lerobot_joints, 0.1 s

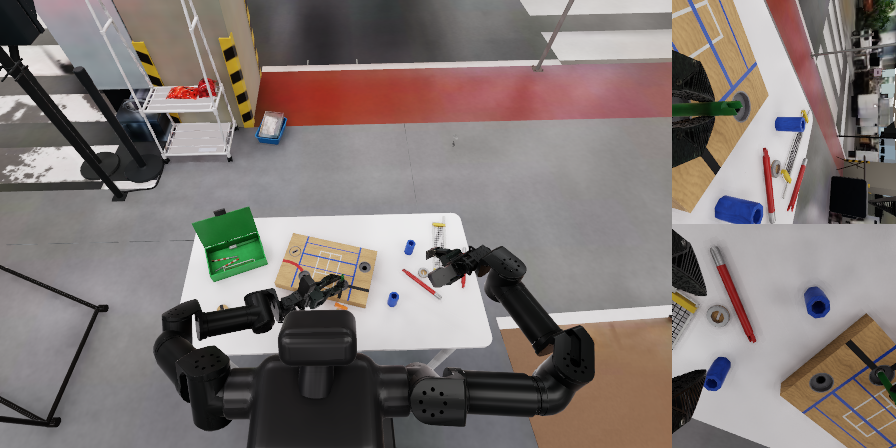R joints -121 -94 126 -111 5 -13 55, 430 -385 206, 34 25 -91, 79 45 42, 69. L joints -51 45 -95 -104 53 -4 16, 441 -65 91, 56 -76 -34, -81 -59 0, 13. Camera -108 -42 1327, 55 -1 -84, -2 -100 -1
{"right_j1.pos": -120.7, "right_j2.pos": -93.6, "right_j3.pos": 126.4, "right_j4.pos": -110.7, "right_j5.pos": 4.6, "right_j6.pos": -13.4, "right_j7.pos": 54.9, "right_grip.pos": 73, "left_j1.pos": -51.1, "left_j2.pos": 45.1, "left_j3.pos": -94.9, "left_j4.pos": -104.0, "left_j5.pos": 53.0, "left_j6.pos": -4.2, "left_j7.pos": 15.6, "left_grip.pos": 14}

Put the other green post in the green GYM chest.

{"right_j1.pos": -120.7, "right_j2.pos": -93.6, "right_j3.pos": 126.4, "right_j4.pos": -110.7, "right_j5.pos": 4.6, "right_j6.pos": -13.4, "right_j7.pos": 54.9, "right_grip.pos": 74, "left_j1.pos": -51.4, "left_j2.pos": 45.4, "left_j3.pos": -94.8, "left_j4.pos": -104.7, "left_j5.pos": 53.2, "left_j6.pos": -3.7, "left_j7.pos": 15.8, "left_grip.pos": 0}
